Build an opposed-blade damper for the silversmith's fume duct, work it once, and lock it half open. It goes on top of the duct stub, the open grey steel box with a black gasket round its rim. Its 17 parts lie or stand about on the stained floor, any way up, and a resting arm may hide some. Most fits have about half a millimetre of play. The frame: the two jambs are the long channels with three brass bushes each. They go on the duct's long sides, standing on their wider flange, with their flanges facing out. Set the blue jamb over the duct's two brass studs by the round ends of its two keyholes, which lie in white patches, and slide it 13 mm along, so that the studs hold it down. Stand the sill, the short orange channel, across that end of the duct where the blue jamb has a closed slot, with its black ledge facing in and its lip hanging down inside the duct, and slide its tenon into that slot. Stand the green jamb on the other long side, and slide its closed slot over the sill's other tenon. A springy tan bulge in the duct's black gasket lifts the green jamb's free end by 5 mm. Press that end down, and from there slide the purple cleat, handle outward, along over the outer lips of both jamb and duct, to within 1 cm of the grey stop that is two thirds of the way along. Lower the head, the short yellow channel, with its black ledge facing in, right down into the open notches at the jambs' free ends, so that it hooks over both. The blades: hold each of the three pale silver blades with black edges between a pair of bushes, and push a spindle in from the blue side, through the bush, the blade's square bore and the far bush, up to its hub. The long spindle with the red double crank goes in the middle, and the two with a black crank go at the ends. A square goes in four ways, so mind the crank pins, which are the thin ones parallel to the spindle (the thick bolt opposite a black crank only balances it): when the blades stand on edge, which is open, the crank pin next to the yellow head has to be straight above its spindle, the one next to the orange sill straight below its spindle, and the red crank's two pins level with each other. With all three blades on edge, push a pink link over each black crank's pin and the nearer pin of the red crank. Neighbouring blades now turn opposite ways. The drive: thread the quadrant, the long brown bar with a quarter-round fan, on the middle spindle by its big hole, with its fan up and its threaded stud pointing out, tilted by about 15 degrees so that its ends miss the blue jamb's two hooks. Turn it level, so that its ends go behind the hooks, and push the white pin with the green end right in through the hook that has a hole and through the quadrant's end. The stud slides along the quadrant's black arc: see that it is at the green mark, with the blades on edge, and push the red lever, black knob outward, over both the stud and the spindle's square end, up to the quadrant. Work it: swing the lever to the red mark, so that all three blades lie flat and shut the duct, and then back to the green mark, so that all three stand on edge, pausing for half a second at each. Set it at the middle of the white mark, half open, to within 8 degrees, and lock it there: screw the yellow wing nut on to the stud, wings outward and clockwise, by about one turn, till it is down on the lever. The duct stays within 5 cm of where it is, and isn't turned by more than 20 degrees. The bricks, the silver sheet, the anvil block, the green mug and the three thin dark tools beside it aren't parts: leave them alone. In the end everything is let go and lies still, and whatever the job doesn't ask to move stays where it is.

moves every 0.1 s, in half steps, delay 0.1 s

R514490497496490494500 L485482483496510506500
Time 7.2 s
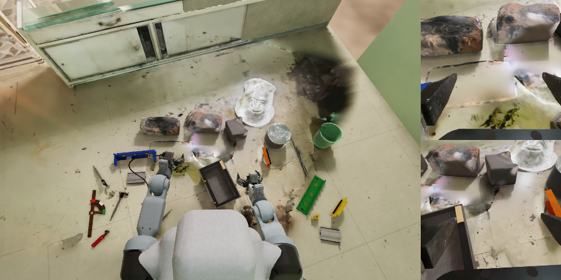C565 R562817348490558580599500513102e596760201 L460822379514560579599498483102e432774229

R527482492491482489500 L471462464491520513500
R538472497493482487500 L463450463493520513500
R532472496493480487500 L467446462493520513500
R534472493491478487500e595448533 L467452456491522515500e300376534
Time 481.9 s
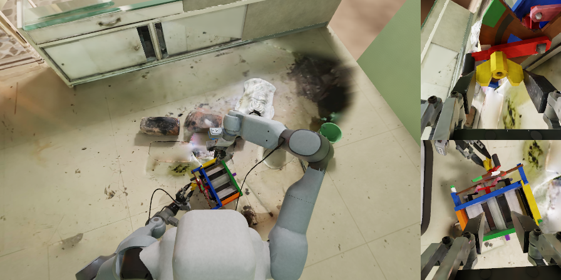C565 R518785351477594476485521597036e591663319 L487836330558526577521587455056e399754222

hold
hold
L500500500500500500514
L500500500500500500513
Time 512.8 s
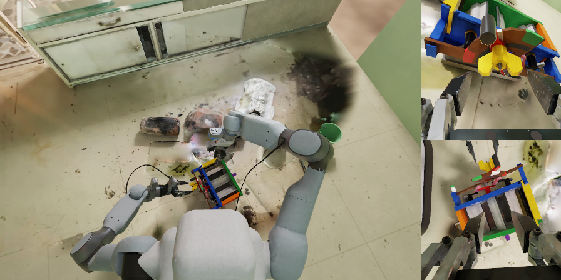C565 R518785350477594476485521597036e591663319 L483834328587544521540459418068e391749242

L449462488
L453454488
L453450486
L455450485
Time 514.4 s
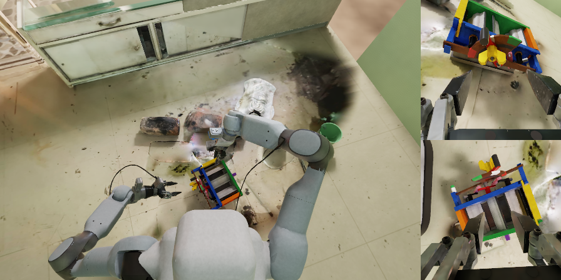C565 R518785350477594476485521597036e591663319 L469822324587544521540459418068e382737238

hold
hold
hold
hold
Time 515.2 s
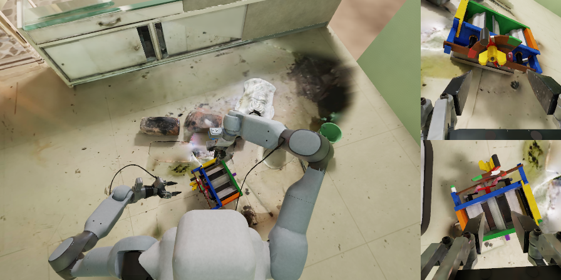C565 R518785350477594476485521597036e591663319 L469822324587544521540459418068e382737238

hold
hold
hold
hold
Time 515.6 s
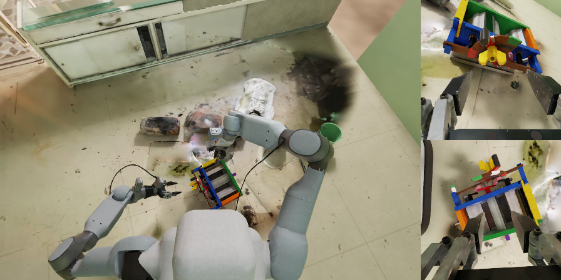C565 R518785350477594476485521597036e591663319 L469822324587544521540459418068e382737238

done
